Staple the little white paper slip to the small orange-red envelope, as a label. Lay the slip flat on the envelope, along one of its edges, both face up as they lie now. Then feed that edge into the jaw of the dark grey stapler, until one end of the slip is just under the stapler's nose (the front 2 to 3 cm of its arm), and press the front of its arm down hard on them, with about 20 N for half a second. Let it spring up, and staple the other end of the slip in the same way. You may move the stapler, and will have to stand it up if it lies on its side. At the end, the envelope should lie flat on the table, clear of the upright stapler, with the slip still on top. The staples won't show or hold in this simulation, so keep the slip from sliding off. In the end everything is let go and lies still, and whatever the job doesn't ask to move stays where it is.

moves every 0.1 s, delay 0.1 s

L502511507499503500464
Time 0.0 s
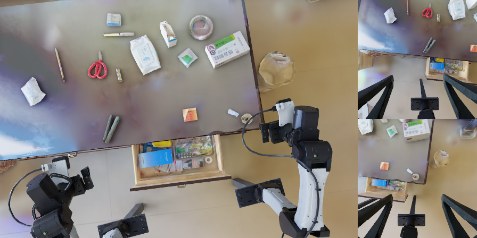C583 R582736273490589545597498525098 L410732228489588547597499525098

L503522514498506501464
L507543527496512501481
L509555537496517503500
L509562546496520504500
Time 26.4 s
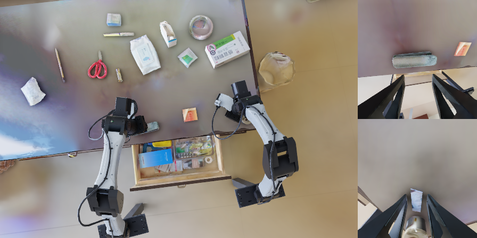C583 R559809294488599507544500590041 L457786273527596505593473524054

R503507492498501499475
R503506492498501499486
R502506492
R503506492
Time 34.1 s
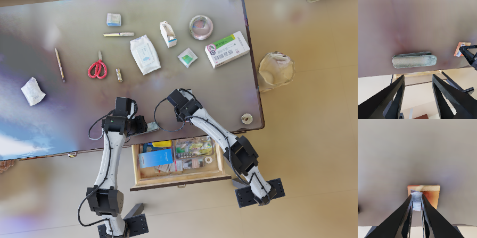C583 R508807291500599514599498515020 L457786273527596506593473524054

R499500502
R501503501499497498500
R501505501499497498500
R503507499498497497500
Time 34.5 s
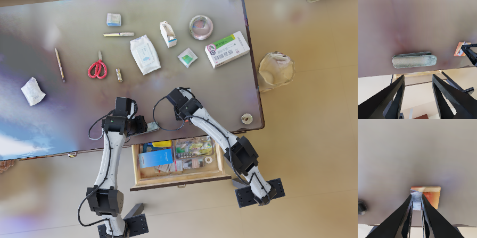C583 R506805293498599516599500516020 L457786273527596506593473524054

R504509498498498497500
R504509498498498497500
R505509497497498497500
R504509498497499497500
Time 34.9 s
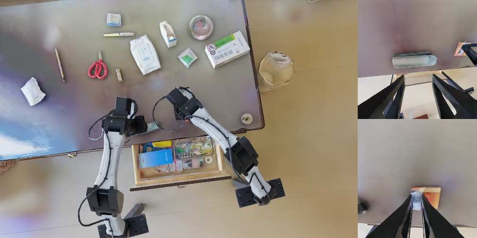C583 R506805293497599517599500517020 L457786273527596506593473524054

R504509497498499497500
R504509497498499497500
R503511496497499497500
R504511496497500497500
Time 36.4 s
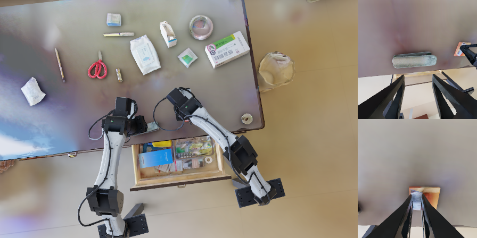C583 R507807292500599514598498518020 L457786273527596506593473524054

hold
hold
R499499501500500500540
R499500501500500500540
R499499501500500500537
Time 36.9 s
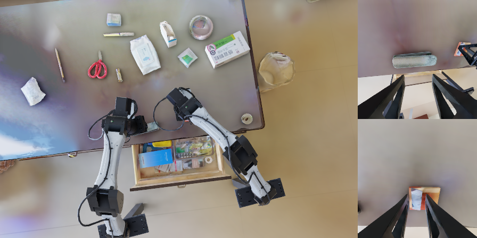C583 R507807292500599514598497518047 L457786273527596506593473524054

R499498501501500500515
R499497502501500501508
R499497502
R499497501
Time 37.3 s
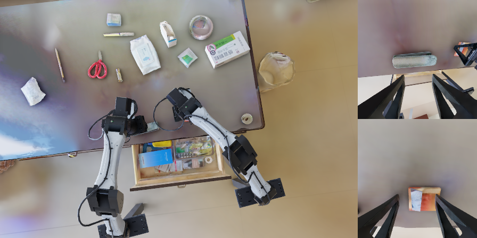C583 R508807292500599514598497518072 L457786273527596506593473524054

R499497501
R499490501
R500484501
R500480501502497502500
R502477500503493503500
R504477499505485506500
R504476499507479510500
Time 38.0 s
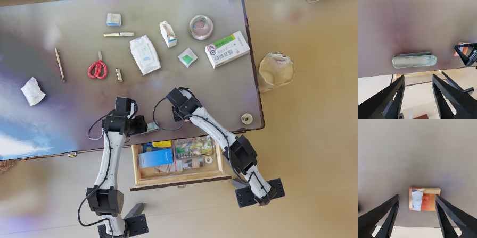C583 R508807292500599514598497522072 L457786273527596506593473524054

R500472502510474514500
R494470507512471518500
R490470508513469519500
R489472507513468519500
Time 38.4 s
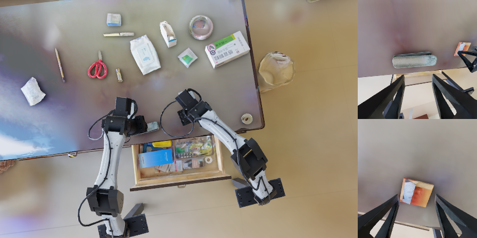C583 R513805290490598516591503542072 L457786273527596506593473524054

R488473506513468519500
R488473505513468519500
R488472505514468520500
R488471504514467520500
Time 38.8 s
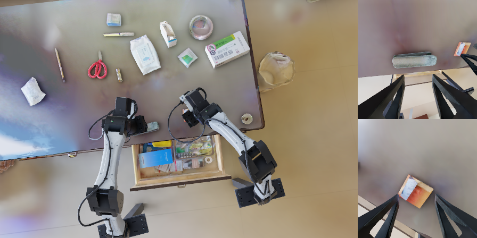C583 R514805291473595516575510566072 L457786273527596506593473524054

R489471503514467520500
R488471502514467520500
R489473500514466520500
R490474499514466520500
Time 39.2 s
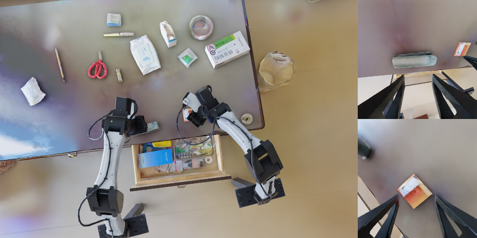C583 R515804292456589512552514584072 L457786273527596506593473524054

R491476498514466521500
R492479497513466521500
R492485495513466520500
R493491493512466519500
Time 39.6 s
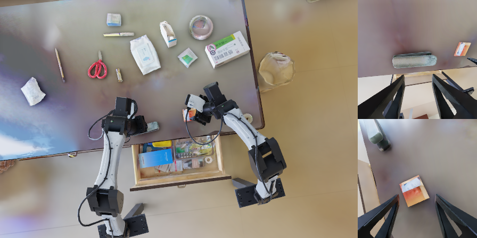C583 R515801293441581505524511597072 L457786273527596506593473524054

R492497492510470517500
R493500492507474515500
R492496494505480513500
R492491495504484511500
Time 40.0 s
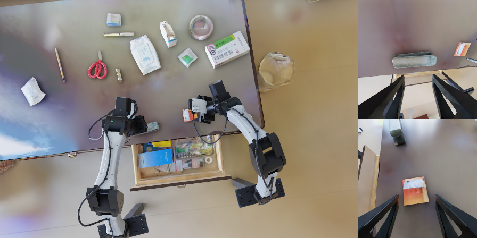C583 R516803293432574496497503600072 L457786273527596506593473524054

R493489495501489509500
R494491494499493506500
R495493493497496505500
R496494493496497504500
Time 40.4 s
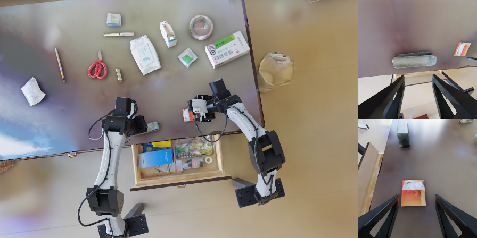C583 R515802293429571494488497599072 L457786273527596506593473524054

R496494493496497504500
R497495495497498504500
R498496497498499503500
R499498498
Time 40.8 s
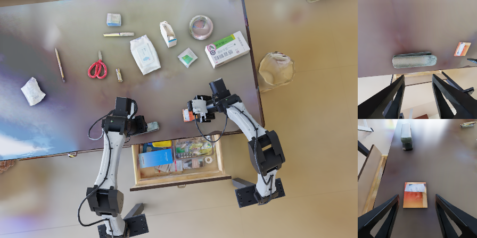C583 R514801292428568490486499599072 L457786273527596506593473524054

hold
hold
hold
hold
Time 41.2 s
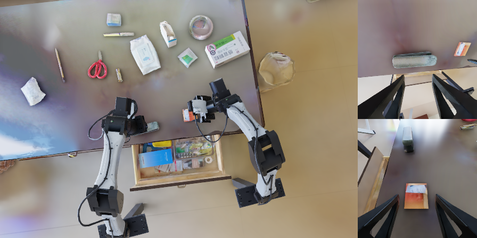C583 R513801292427567489485500599072 L457786273527596506593473524054

R500509498
R500517497
R500518497
R500519497
R498516499
R498515501
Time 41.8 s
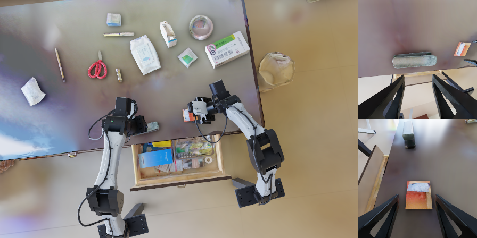C583 R514805290427568488486502599072 L457786273527596506593473524054

R498516500
R500516499501500499500
R501515498500500498500
R502514498500500497500
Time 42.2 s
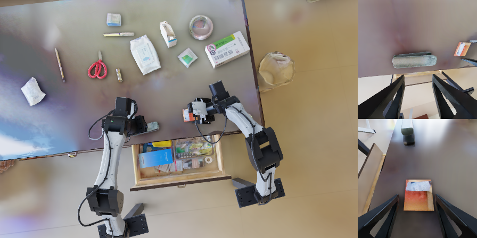C583 R514808290427568488486502599072 L457786273527596506593473524054

R503513498500500496500
R504514497500501496500
R504513498501501496500
R503513498501501496500
R504513498501501496500
R504513497500501496500
R504513497500501496500
R504514497500501496500
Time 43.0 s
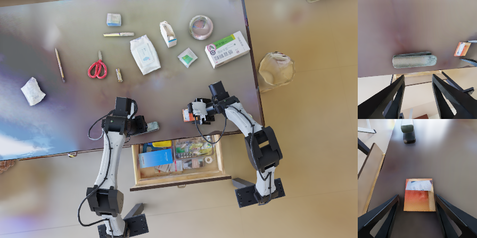C583 R514809290428568487485503599072 L457786273527596506593473524054

R504513497500501495500
R504512498500501495500
R505512498500501495500
R506512498500501495500
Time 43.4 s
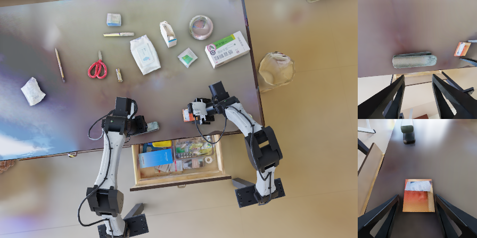C583 R514809290427567488485502599072 L457786273527596506593473524054

R506512498500501495480 L501501501500500500460
R505512498499501495480 L502501501500500500460
R502510499499501501489 L504502502500500500464
R499508500499500507500 L505502502500500500485
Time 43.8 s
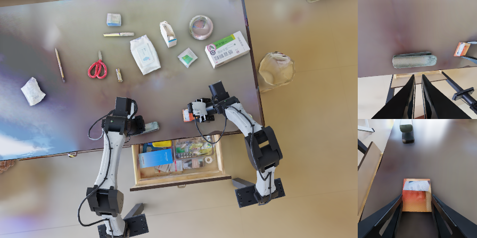C583 R514809291427567489485500599057 L457786273527596506593473524009

R499507500498500514500 L506503503
R499506499497500519500 L509504503
R499503499496500520507 L510504504
R499500499497500518500 L511506504
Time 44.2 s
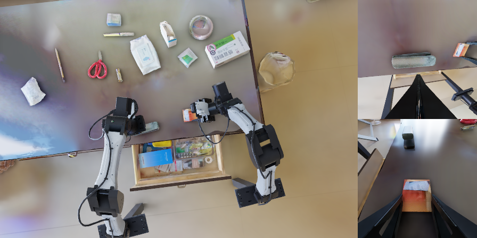C583 R514809291418556488485499599057 L458785273527596506593473525000

R499495499497500511500 L511507504
R499490499498500506500 L510508503
R499485499498500503500 L510508503
R498479499498500502500 L510507503
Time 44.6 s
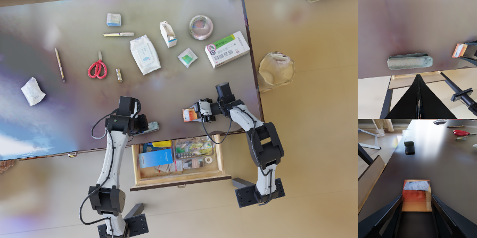C583 R514809291413548488486499599057 L461786274527596506593472524000

R491476497 L510507503
R483473496499499501500 L510507503
R471475494 L509508503
R459476492 L509508504
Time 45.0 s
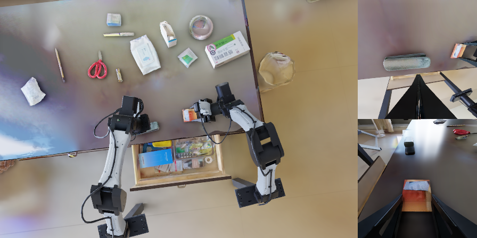C583 R513809290413548487486501599057 L463786274527596506593472524000

R451477492 L509508504
R449479496502500503500 L510508504
R452481500503502503500 L509507503
R453483504504502504500 L508507502
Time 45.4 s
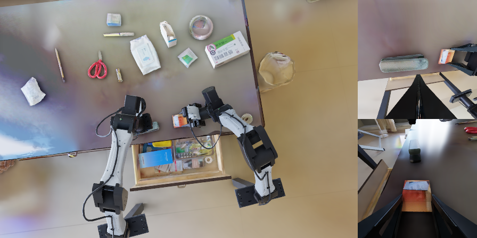C583 R501809284415550483483505598057 L465787275527596506593472524000

R460486508504502505500 L506507502
R466488510504502505500 L505506502
R476488510504502505500 L505506502
R481489509503502504500 L504506501
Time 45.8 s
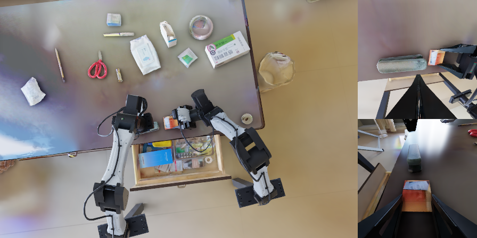C583 R491809283415550484483504599057 L466787276527596507593472524000

R485489508503501504500 L504506500
R487489508503501503500 L504506500
R488489507503501503500 L503506500
R489489507502500503500 L503505500
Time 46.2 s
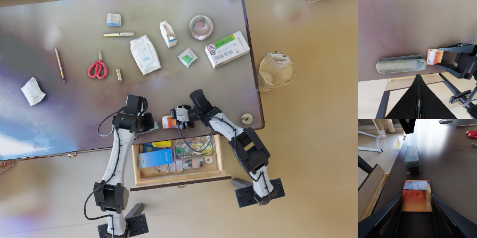C583 R490809283414549485485503599057 L466788276527596506593472525000

R489489507503500503500 L502504500
R489489507503500503500 L501501501
R491489505502500503500
R493489504502500503500
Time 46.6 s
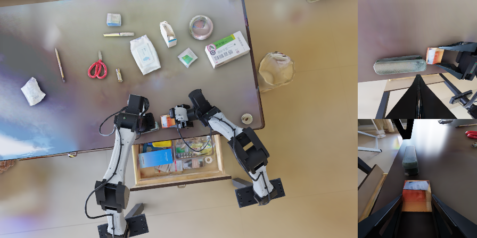C583 R489809284414549486485503599057 L467789276526596506593473524000

R495490504502500503500
R497491504502500503500
R498493503502499503500
R499494501
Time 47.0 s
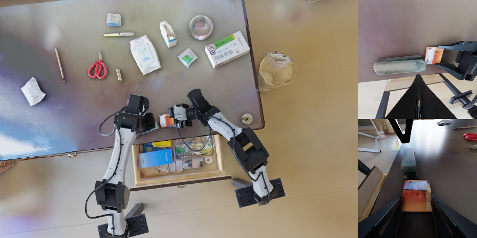C583 R487808285414549486486502599057 L467789276526596506593473524000

R499495500
R500496500
R500497499
R500497499
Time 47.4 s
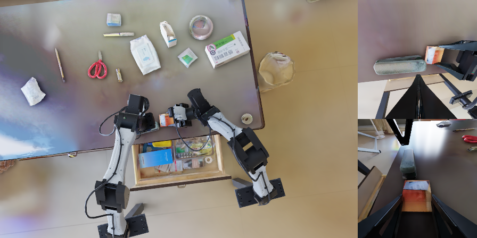C583 R487807285413548487486501599057 L467789276526596506593473524000

R500497499
R501497499
R501497500
R500498500
hold
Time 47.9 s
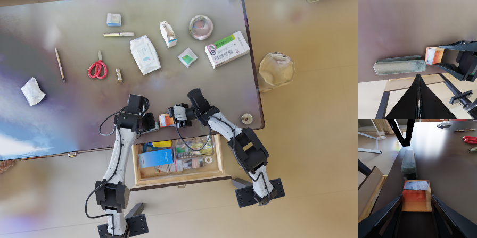C583 R487807285413547486485502599057 L467789276526596506593473524000

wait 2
R498499498 L501502500500500499500
R496499495501499500500 L503505500500500498500
R493499490501497500500 L505507500500500497500
R489499486501496500500 L505510499500500496500
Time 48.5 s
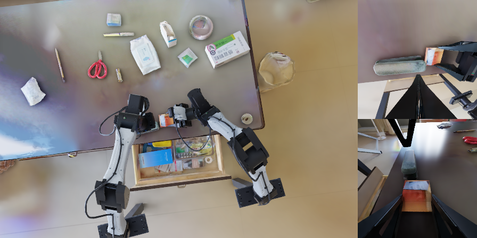C583 R487807284413547486485502599057 L467789277527596507593473524000

R487499482501495500500 L507513498499500496500
R486499480500495500500 L508515495498500495500
R487499481500495499500 L509514495498500494500
R488499482500495500500 L510514494498500494500
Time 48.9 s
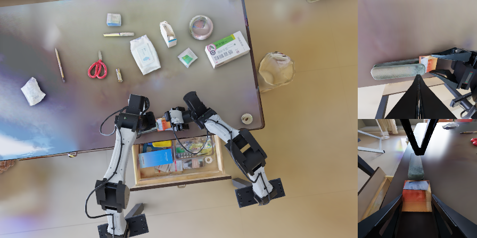C583 R483807280414547482480502598057 L468791278527596509593471524000

R490499484500496500500 L509512494498500494500
R492500486500497499500 L508510495498501495500
R495500491 L507507494498501495500
R498500494 L506506494498501496500
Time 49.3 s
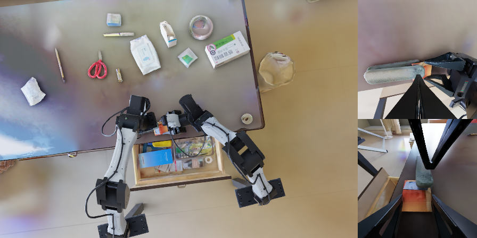C583 R480806275414547478476501597057 L469793278530595509592469524000

R499500497 L505507493497501496500
R500500498 L505507492497500497500
R500500498 L505507492497500497500
R500500498 L504505493497500497500
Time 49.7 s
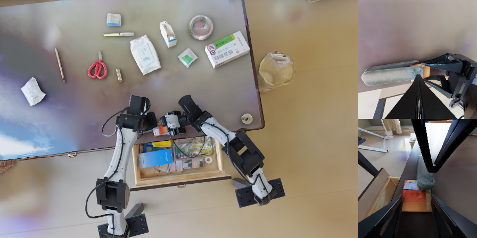C583 R480806275414547478476501597057 L469794278531595509592468524000

R500500498 L503501496
R500500498 L501499499
R500500498
hold
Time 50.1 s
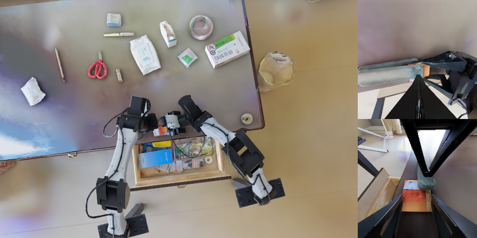C583 R479806275415547477475501597057 L470795277533594507591466524000

hold
hold
hold
hold
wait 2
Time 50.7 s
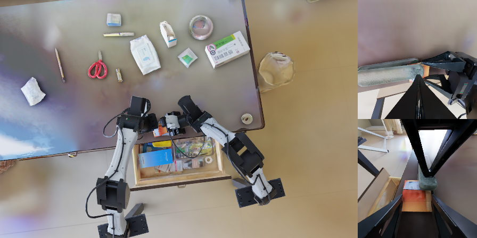C583 R479806274415547477475502597057 L470795276533594507591466524000

hold
hold
hold
hold
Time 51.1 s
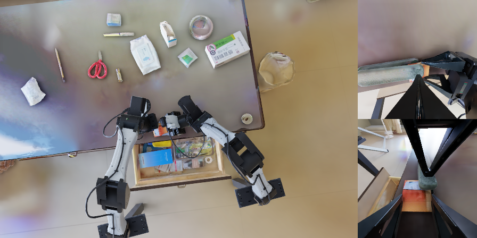C583 R479807274415548477475502597057 L470795276533594507591466524000

L501503500
L501507500
L501512500
L500514502
L500522498498501502500
L498531493495501504500
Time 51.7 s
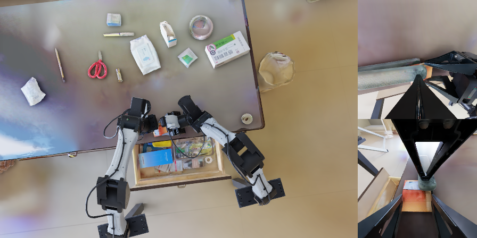C583 R479806274415547478475501597057 L470798276533594506591466524000

L496542487491501506500
L494554480487501508500
L493563473483502510500
L491574465480502512500
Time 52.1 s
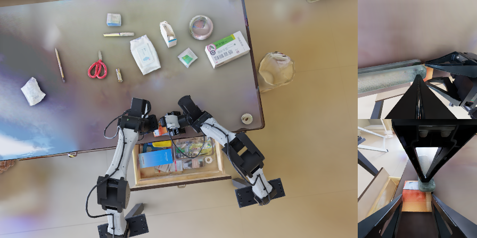C583 R479806274415548478476501597057 L471799276534594506591466524000

L491573465480502512500
L491572466480502511500
L491571467481502511500
L491571467481502511500
L491571467481502511500
L491571467480502511500
L491571466480502511500
L491571467481502511500
L491571467481502511500
L491571467481502511500
L491571467481502511500
L491571466480502511500
L491571467480502511500
L491571467480502511500
L491571467481502511500
L493559475485502509500
L495546483489501507500
L496533489492501505500
L498522494495501504500
L499504498498501502500
L500486503501500500500
L500472504
L500460504
R502499505500501501500 L500463503
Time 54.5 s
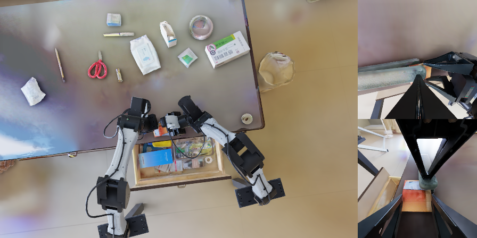C583 R480807274415548478476502597057 L471796276534594507591466524000

R505499510500502501500 L499470500
R510499517500504501500 L499480496
R516499525501506501500 L499485497
R520499531501508501500 L499486499
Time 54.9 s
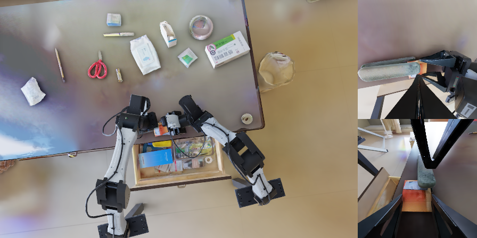C583 R481807276415548479477502597057 L471791277534594507591466524000

R521499531501508500500 L499486501
R521499529501508500500 L500486502
R520499528501507500500 L500486502
R510499523501505500500 L500488502
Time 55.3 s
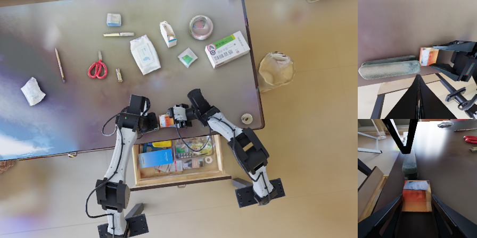C583 R488807285413548486486502599057 L471790277534594506591466524000

R499499519501503500500 L499492500
R488499516501500500500 L499494499
R484500516500498500500 L499495500
R486509511498498499500 L499495501
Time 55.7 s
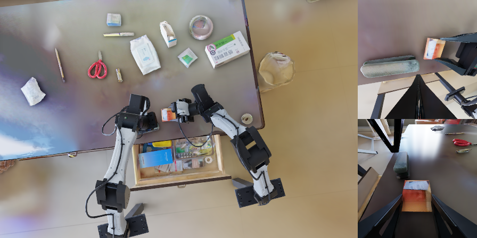C583 R489803292412546491489498599057 L471789277534594506591466524000

R491521502495497497500 L500495501
R496528495493498495500 L500495502
R497525495494498496500 L500497502
R497521496495499496500 L500499501
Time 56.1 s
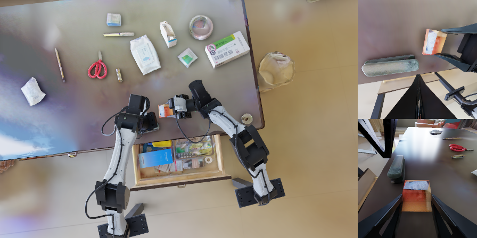C583 R486802294411545491488497599057 L471787277534594507591466524000

R496519497496499497500
R496519498496499497500
R496518498496499497500
R498517498496499497500
